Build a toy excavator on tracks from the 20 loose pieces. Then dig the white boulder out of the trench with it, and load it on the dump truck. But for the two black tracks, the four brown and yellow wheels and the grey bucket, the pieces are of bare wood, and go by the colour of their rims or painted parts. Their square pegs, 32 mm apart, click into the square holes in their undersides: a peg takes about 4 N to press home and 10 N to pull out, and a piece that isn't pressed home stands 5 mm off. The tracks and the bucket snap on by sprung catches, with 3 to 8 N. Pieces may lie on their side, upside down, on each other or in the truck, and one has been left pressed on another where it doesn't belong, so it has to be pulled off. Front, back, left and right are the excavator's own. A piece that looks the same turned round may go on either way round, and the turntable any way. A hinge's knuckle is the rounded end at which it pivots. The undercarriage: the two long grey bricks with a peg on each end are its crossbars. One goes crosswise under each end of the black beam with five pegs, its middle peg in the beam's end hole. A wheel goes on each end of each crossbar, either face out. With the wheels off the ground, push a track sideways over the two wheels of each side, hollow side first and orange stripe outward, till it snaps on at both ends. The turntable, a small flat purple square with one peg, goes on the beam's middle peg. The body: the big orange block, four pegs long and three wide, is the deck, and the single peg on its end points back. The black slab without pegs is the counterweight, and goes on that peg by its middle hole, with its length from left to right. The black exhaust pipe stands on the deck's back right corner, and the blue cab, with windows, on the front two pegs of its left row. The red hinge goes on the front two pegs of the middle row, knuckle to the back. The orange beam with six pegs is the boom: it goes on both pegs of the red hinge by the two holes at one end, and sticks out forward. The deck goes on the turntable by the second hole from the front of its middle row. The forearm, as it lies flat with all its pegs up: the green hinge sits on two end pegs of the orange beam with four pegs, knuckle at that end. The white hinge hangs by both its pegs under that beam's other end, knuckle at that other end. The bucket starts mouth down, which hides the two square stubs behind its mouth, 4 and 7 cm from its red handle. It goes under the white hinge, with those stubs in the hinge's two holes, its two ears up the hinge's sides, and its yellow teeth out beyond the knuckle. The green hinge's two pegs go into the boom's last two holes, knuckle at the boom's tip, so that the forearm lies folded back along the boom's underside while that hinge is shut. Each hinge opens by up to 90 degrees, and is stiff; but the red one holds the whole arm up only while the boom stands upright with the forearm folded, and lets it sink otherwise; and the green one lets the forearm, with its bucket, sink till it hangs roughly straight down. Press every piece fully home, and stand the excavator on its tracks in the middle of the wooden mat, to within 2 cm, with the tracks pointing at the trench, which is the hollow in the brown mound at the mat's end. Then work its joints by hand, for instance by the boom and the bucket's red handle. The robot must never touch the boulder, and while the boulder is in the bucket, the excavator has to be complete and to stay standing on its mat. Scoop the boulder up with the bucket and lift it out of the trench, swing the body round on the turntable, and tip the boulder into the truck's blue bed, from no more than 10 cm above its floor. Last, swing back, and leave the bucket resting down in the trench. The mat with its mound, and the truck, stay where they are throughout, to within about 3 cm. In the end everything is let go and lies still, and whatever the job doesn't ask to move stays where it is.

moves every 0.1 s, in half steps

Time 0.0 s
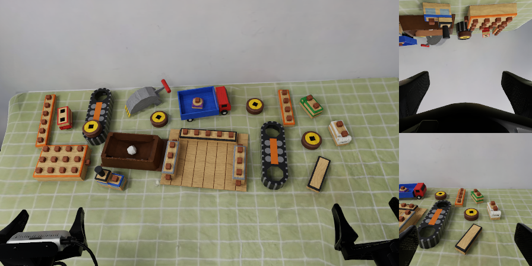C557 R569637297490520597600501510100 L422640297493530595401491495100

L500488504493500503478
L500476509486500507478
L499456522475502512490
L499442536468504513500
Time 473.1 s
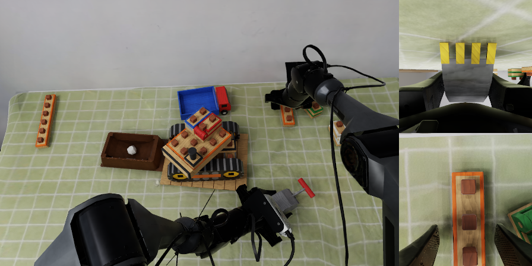C557 R556679385500594535600500498057 L540674309579545541454500589054

R502500499498500501461 L485492492
R500500500498500501461 L471486485
R499500498498500501476 L471460485499500498500
R499500498498500501488 L481436491498498496500
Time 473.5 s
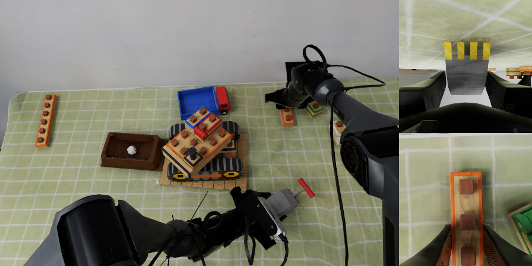C557 R556679385500594535600500498031 L537671307579545541454500589054

R499500498498500501488 L504422505496498495500
R499500498498500501488 L521424517491496495500
L531426523489496496500
L525444519492496497500
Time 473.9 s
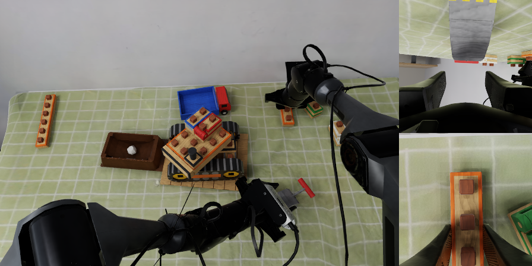C557 R556679385500594535600500498031 L540659309580544541453504588054

L520440519495496498500
L521432521495496498500
L523418525494494496500
L516436521494494496500
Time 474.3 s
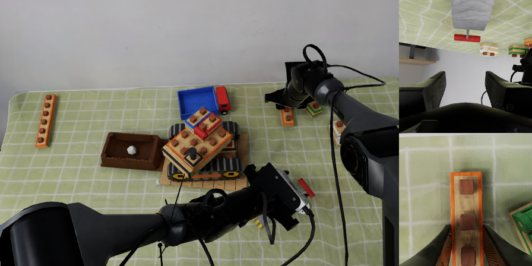C557 R556679385500594534600500498031 L544649311580543541452506588054

L509436520494494496500
L506428522492494497500
L507414525492492497500
L505432520496494495500
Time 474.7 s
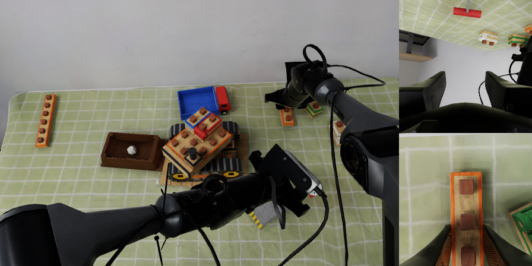C557 R556679385500594534600500498031 L546638314580543542450509586054

L494438529496492500500
L485440543494488501500
L479430554494486501500
L469434565494484501500
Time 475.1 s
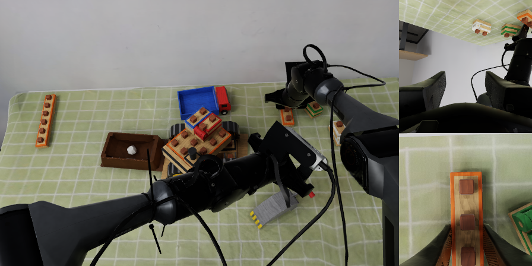C557 R556679385500594534600500498031 L545629321577544545445511583054

L460446571495482503500
L455454574494482505500
L467468548495488504500
R500488500 L466476549495488504500
